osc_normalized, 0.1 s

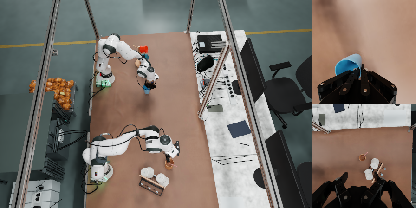R 572 -524 492, 11 2 -99, -2 -100 -2, 89. L 465 306 98, -4 -1 -100, 95 -32 -3, 6. Camera 449 -1000 2271, 3 46 -89, 100 -6 0

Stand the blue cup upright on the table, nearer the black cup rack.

[0.000, 0.000, 0.000, 0.000, 0.000, 0.000, -1.00, 0.000, 0.001, 0.035, 0.000, 0.000, 0.000, 1.00]
